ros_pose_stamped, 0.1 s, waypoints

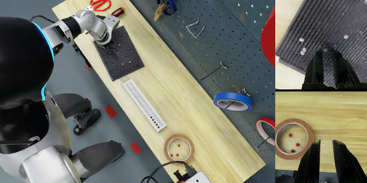R 264 -324 102, 70 7 -71, 10 -99 -1, 17. L 283 235 19, 20 4 -98, 49 -87 6, 11. Camera 144 -193 873, 15 23 -96, 85 -53 0
right_pose: {position: {x: 0.2638, y: -0.3241, z: 0.1023}, orientation: {x: -0.924, y: -0.045, z: -0.379, w: 0.022}}
right_gripper: {position: 0.0167}
left_pose: {position: {x: 0.2830, y: 0.2352, z: 0.0189}, orientation: {x: 0.962, y: 0.254, z: 0.102, w: 0.004}}
left_gripper: {position: 0.0112}

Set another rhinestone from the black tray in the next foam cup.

right_pose: {position: {x: 0.2639, y: -0.3239, z: 0.1024}, orientation: {x: -0.924, y: -0.044, z: -0.380, w: 0.023}}
right_gripper: {position: 0.0166}
left_pose: {position: {x: 0.2827, y: 0.2364, z: 0.0169}, orientation: {x: 0.963, y: 0.248, z: 0.101, w: 0.004}}
left_gripper: {position: 0.0101}
